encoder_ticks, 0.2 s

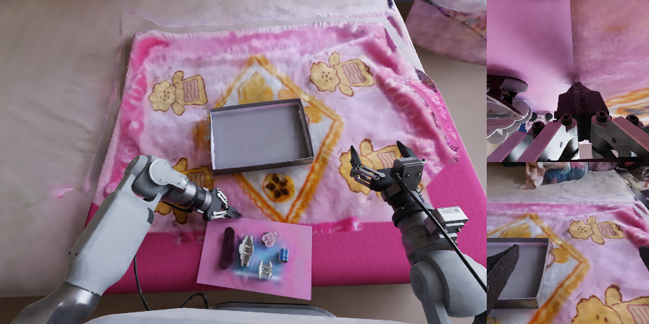R joints -101 76 35 127 12 -11 -4, 425 -212 250, 96 14 -26, 15 -99 1, 100. L joints 61 -62 -13 -90 -158 -1 -79, 316 100 9, -9 -66 -75, 99 -10 -2, 0. Camera 102 25 803, 44 8 -89, 6 -100 -6
904,2913,2442,3497,2188,1922,2000,100,2747,1343,1898,1027,253,2033,1154,0

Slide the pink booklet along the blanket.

904,2913,2442,3497,2188,1922,2000,100,2760,1346,1896,1020,257,2027,1158,0
